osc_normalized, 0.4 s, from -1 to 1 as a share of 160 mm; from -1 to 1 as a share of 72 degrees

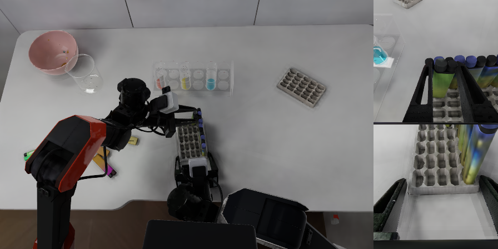R 277 10 14, 92 14 -36, 14 -99 -2, 77. L 373 12 83, 15 -95 -28, -99 -13 -9, 22. Camera 8 -15 868, 40 5 -92, 3 -100 -4

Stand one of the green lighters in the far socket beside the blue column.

[0.000, 0.000, 0.000, 0.000, 0.000, 0.000, -0.39, 0.005, -0.003, -0.033, 0.000, 0.000, 0.000, 1.00]
